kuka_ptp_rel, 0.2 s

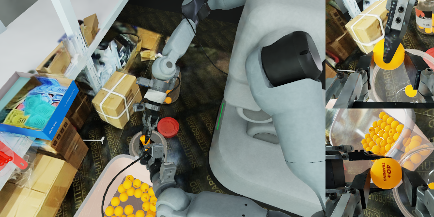R joints -8 73 -65 95 109 -20 17, 316 266 295, 0 79 -62, 57 -51 -65, 40. L joints 109 -42 -44 -100 -18 -29 39, 313 269 293, 61 -71 -35, -79 -54 -29, 37. Camera 129 578 1023, 19 -54 -82, -94 -33 0

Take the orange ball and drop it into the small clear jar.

R: PTP_REL {A1 -0.08, A2 -0.12, A3 0.03, A4 -0.10, A5 0.07, A6 0.06, A7 -0.36}
R: GRIP(32.6)
L: GRIP(32.8)
